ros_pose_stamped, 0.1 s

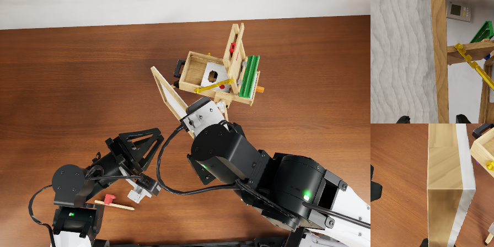R 219 -5 340, 64 36 -68, 53 -85 5, 8. L 242 83 282, 54 -84 8, -12 -17 -98, 27. Camera 27 32 896, 37 -2 -93, -5 -100 0
right_pose: {position: {x: 0.2188, y: -0.0046, z: 0.3405}, orientation: {x: -0.880, y: -0.261, z: -0.388, w: 0.089}}
right_gripper: {position: 0.0076}
left_pose: {position: {x: 0.2416, y: 0.0833, z: 0.2820}, orientation: {x: -0.254, y: 0.629, z: -0.721, w: 0.139}}
left_gripper: {position: 0.0267}

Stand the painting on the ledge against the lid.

right_pose: {position: {x: 0.2187, y: -0.0046, z: 0.3404}, orientation: {x: -0.880, y: -0.261, z: -0.388, w: 0.089}}
right_gripper: {position: 0.0000}
left_pose: {position: {x: 0.2389, y: 0.0840, z: 0.2757}, orientation: {x: -0.262, y: 0.632, z: -0.720, w: 0.120}}
left_gripper: {position: 0.0281}
